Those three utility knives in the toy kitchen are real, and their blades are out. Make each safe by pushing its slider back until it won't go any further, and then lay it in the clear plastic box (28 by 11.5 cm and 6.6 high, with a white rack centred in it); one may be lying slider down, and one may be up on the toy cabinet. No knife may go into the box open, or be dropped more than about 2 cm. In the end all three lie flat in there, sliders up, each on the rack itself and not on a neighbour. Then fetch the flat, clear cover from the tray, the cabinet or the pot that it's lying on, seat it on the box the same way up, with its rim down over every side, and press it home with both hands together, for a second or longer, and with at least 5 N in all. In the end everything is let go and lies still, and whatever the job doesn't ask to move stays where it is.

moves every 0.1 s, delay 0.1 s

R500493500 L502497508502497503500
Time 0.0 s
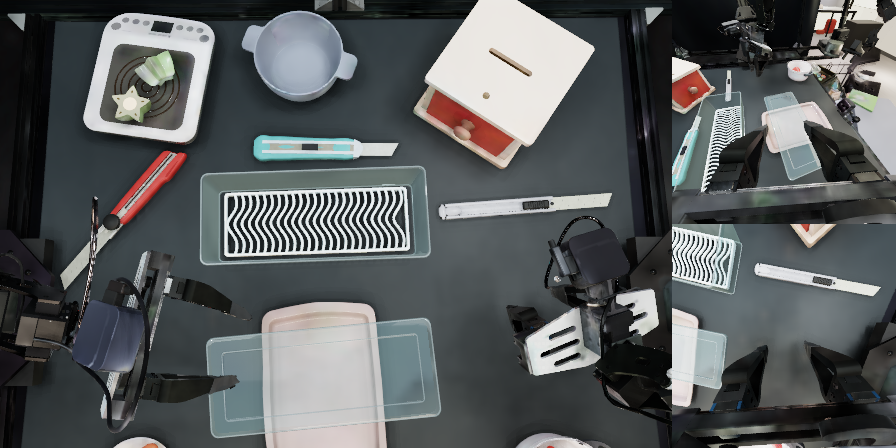C581 R559663254480591536594508533054 L476637241591537483484495401054

R501486501 L503495516505494506500
R499468500 L500481535508488515500
R496452499 L495470549511483522500
R496442499 L475459548510484528500
R497439498499498501500 L457453536503486531500
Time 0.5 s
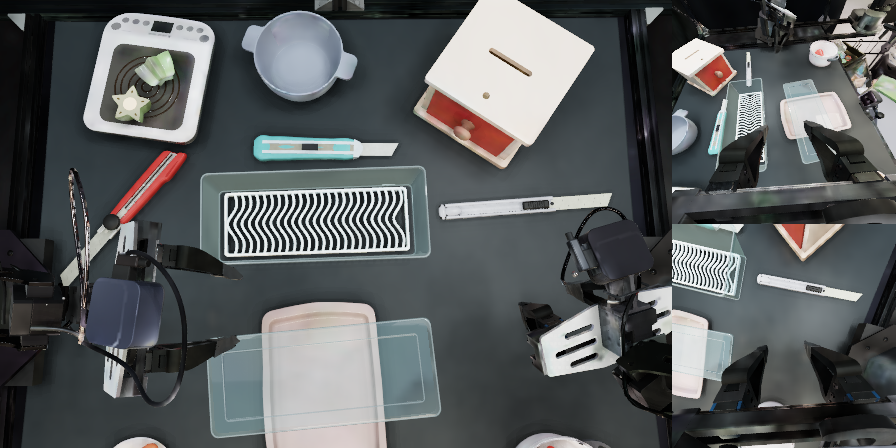C581 R560649255481591537594507532054 L472632256579562505502506400054

R498444498497488498500 L443451516498492530500
R498451499496479494500 L437451505497498527500
R498457501495470494500 L439457497496502522500
R498459502494465495500 L444461493495504518500
R498460502495462498500 L458470493496503513500
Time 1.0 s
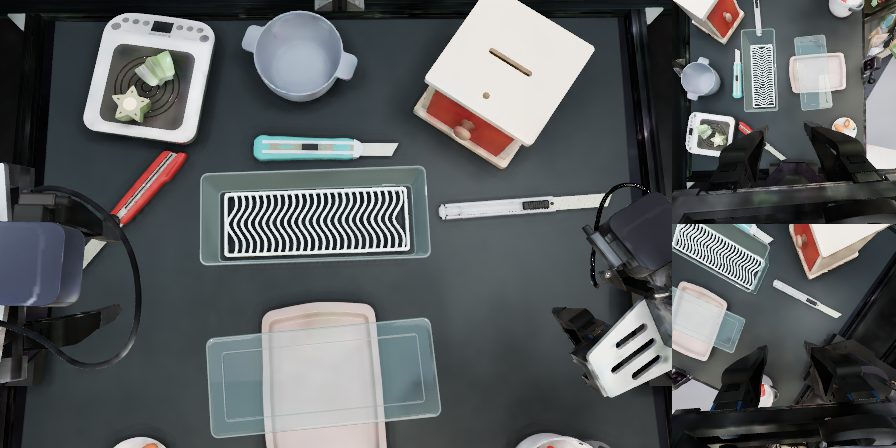C581 R561630255479595525576500565054 L446613258547588504504503400054

R497459502496461501500 L471477494497503508500
R497458501498460505500 L485486497499502504500
R497456501499460508500 L495491499
R498459501501465510500 L500493501
R498462502503469510500 L502494501
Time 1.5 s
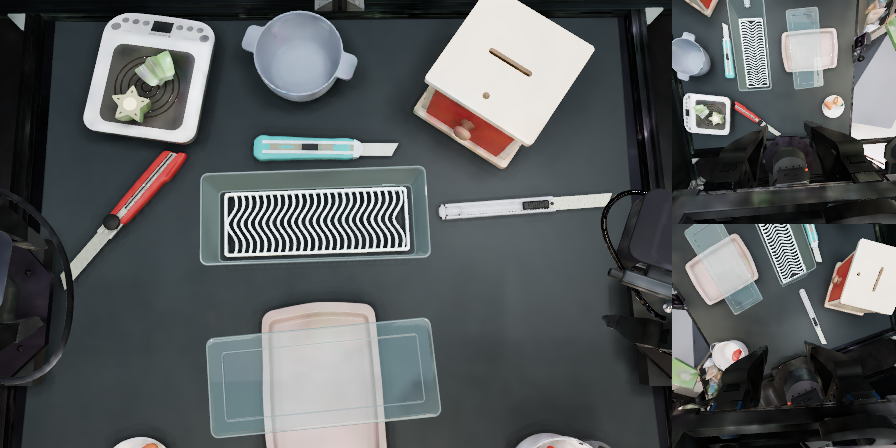C581 R562615257468594508528502596054 L438609257540592501502500400054

R498471500503478509500 L503494501
R498478499502486507500 L503495501
R497486499500493504500 L502497501
R497491499499497503500
R496493500
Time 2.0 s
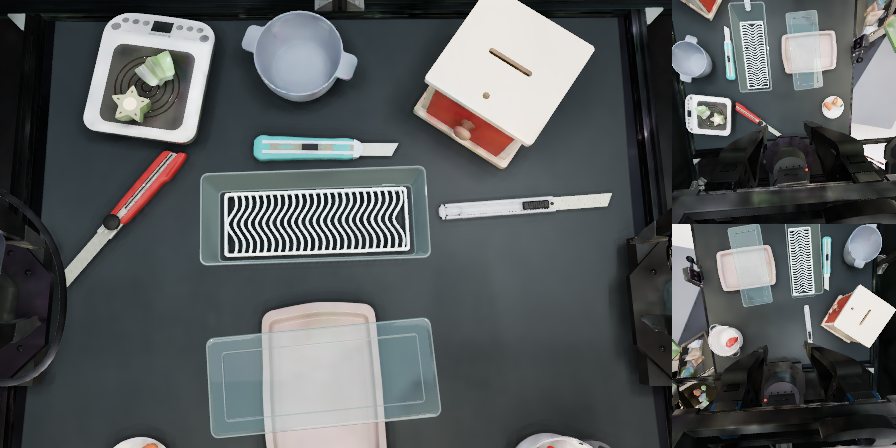C581 R562607257460591501501499600054 L438607257541591501501500400054

R496493499
R496493499
R497494499
R497495499
R498497500
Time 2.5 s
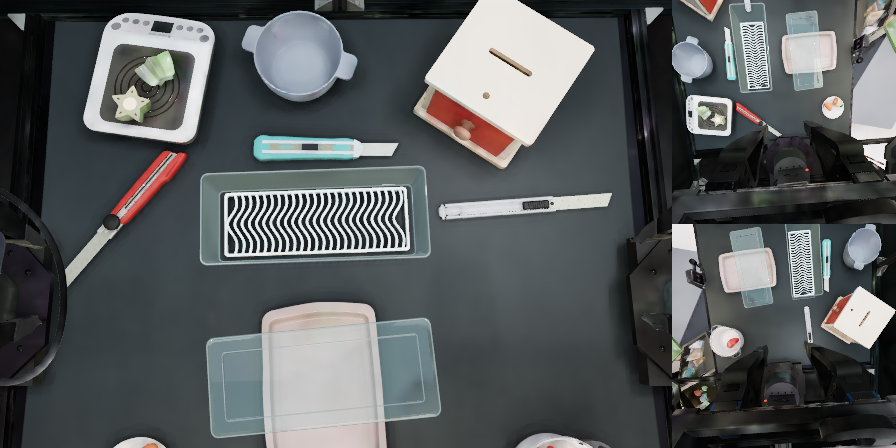C581 R562606258458591501501500600054 L438607257541591501501500400054

R499498500
hold
hold
hold
R500494500
R500489500
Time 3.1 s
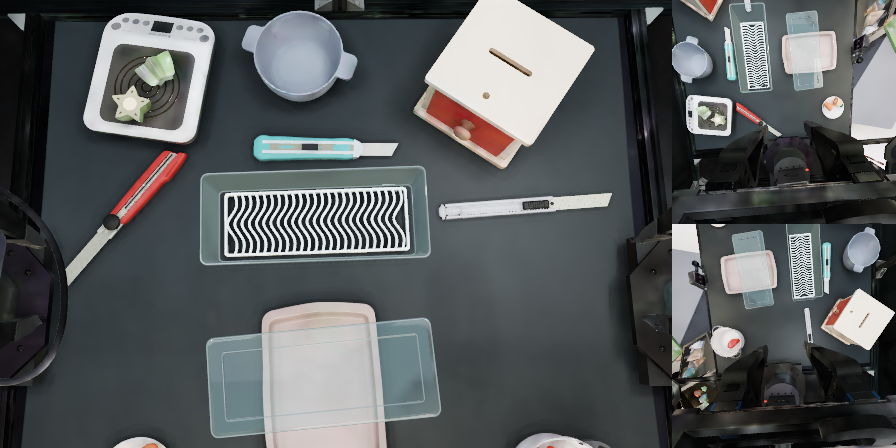C581 R561605257457590500500500600054 L438607257541591501501500400054

R499501506502490497500
R497517511503479493500
R495541520503469490500
R496560523503462487500
R496569525503459486500
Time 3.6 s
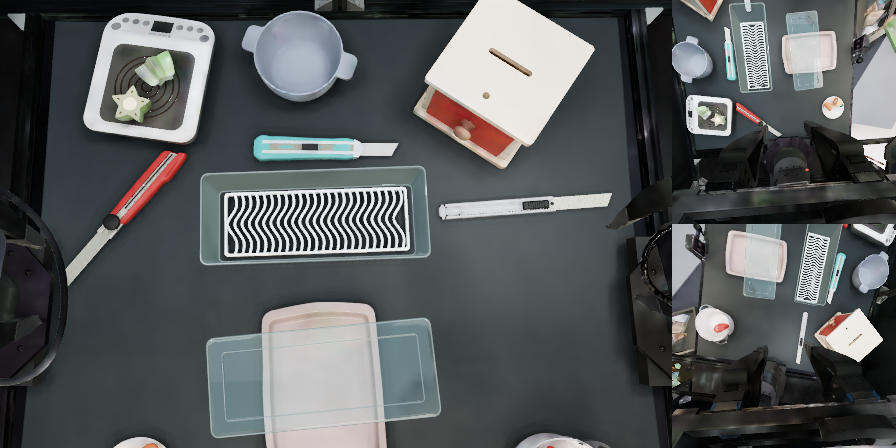C581 R559614264467594493462494592054 L438607257541591501501500400054

R497570523504457487500
R498571523505457488500
R499571523507457489500
R499570523509457491500
R499568524510456492500
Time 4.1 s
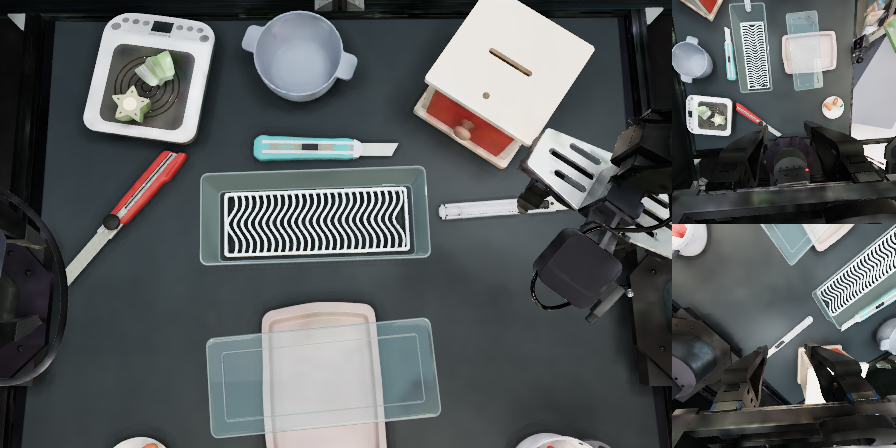C581 R555644276491599490410496543054 L438607257541591501501500400054

R500560524510460493500
R500551523509465494500
R502535518506476496500
R503522513504485498500
R505511506502493498500
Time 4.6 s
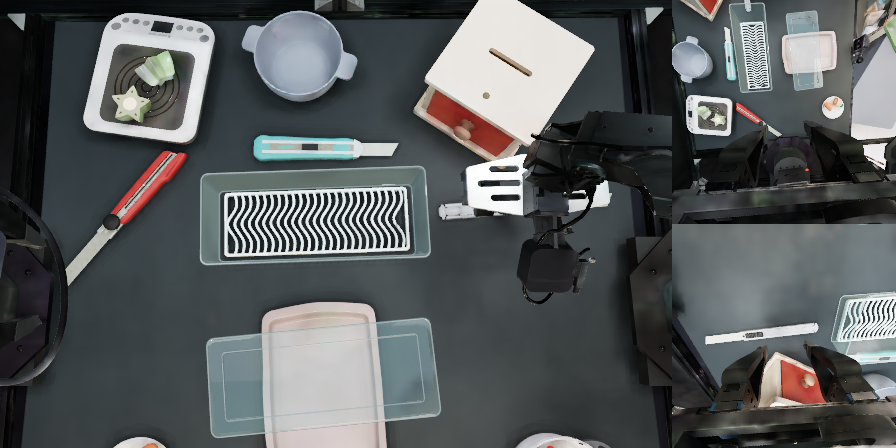C581 R551663287498600501400498495054 L438607257541591501501500400054

R507506500500497498500
R508504497
R507503497
R507502496
R507502496
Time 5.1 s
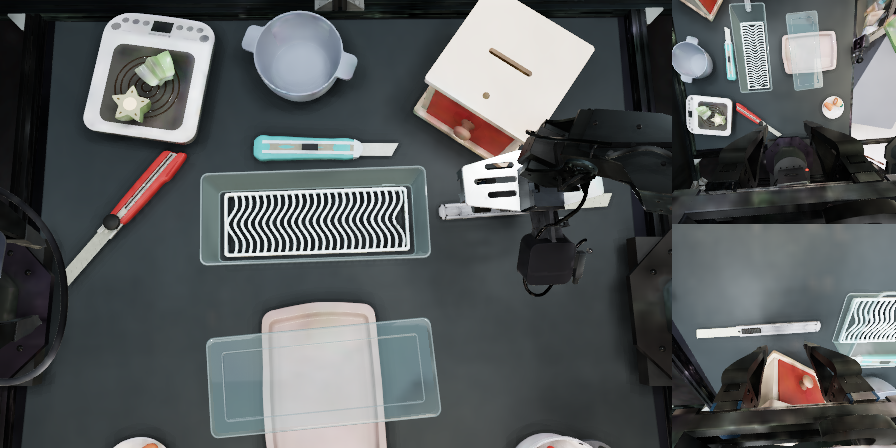C581 R552664287499600502400499492054 L438607257541591501501500400054

R506502497
R504500498
R502499499
hold
hold
